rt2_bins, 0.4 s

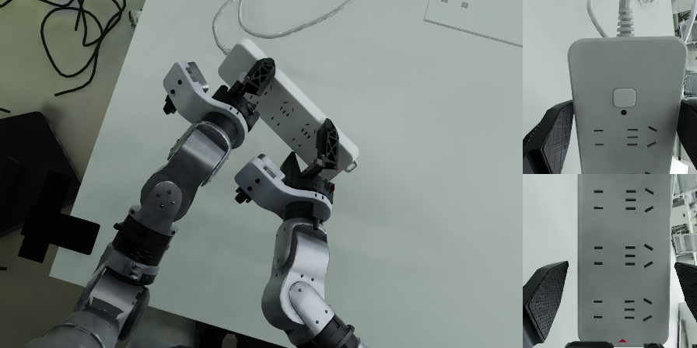R 340 -10 114, 89 16 -42, 45 -37 82, 81. L 402 84 126, 82 -15 -55, 47 -38 80, 69. Camera 140 -5 915, 18 5 -98, 29 -96 0

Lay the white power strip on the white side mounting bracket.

0 114 101 156 128 128 128 0 126 130 127 129 129 126 168
